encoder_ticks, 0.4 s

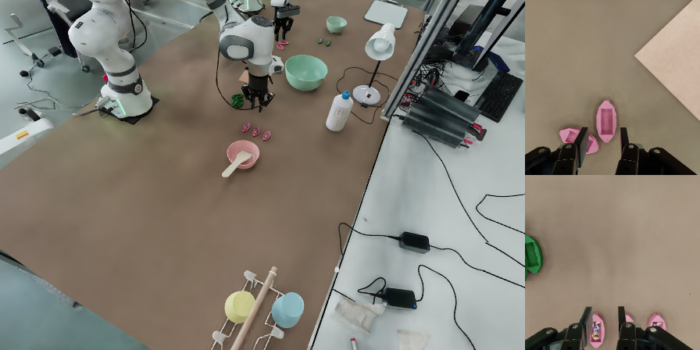R joints 9 16 13 -134 -9 149 -63, 483 -331 79, 1 -1 -100, 100 5 1, 31. L joints -34 8 -6 -157 10 173 -12, 326 247 51, 11 -9 -99, -60 -80 1, 37. Camera 861 -1142 883, -21 53 -82, 89 45 6
2150,2227,2194,526,1946,3748,1328,31,1664,2141,1983,260,2166,4015,1910,37

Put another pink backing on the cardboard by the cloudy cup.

2195,2273,2212,629,1951,3680,1361,31,1664,2141,1983,260,2166,4015,1910,36
